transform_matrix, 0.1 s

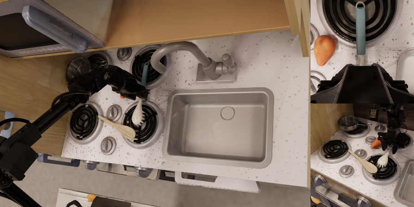R 352 -60 107, 2 0 -100, -4 -100 0, 31. Camera 139 -503 767, 24 49 -84, 11 -87 -48
matrix: 0.999 -0.042 0.020 0.352 -0.042 -0.999 -0.001 -0.060 0.020 0.001 -1.000 0.107; gripper: 0.031

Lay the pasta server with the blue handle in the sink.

matrix: 0.999 -0.047 0.008 0.350 -0.047 -0.999 0.007 -0.060 0.007 -0.008 -1.000 0.098; gripper: 0.026
